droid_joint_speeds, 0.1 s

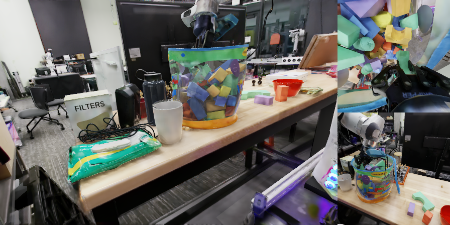R joints 19 -18 -7 -129 22 103 -67, 393 177 233, -21 37 -91, -92 24 31, 34. Camera -81 586 269, 83 -46 -33, -51 -86 -8

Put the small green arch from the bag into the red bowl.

[-0.01, -0.01, 0.01, -0.01, 0.00, 0.01, 0.00, 1.00]
